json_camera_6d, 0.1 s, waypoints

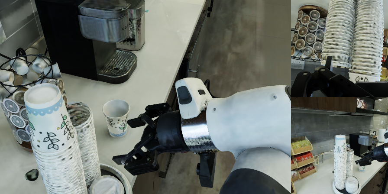R -48 93 599, -78 23 59, -27 72 -64, 88. Camera 763, 0 -75 -66
{"arm": {"position": [-0.048, 0.093, 0.599], "rotation": [0.568, 0.658, 0.495, -0.275, 0.718, -0.639], "gripper": 0.088}}

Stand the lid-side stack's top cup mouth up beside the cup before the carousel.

{"arm": {"position": [-0.083, 0.087, 0.556], "rotation": [0.336, 0.745, 0.576, -0.568, 0.648, -0.507], "gripper": 0.088}}
